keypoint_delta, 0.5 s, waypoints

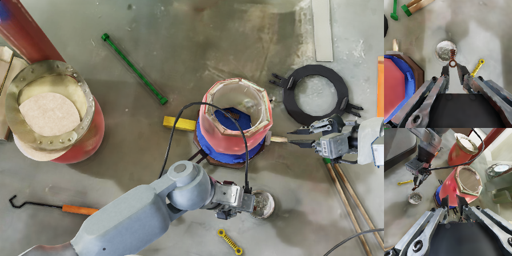R 222 950 205, -73 67 15, -22 -44 87, 19. L 131 1159 67, 48 87 -9, -18 0 -98, 18. Camera 1247, 0 97 23, 100 0 0

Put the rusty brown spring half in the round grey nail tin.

R500500500499498504501502496 L530523501505499515498499479
